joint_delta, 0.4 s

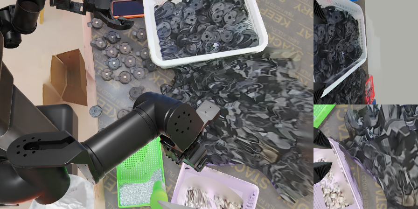R joints -114 -22 121 -66 -77 70 27, 602 -249 127, 20 -12 -97, 72 -66 23, 24. L joints 1 8 9 -157 16 77 -3, 475 228 209, 95 -14 -26, -14 -99 0, 94. Camera 482 -417 1071, 3 35 -93, 100 -7 0

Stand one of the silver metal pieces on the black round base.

R507491552552572430579499
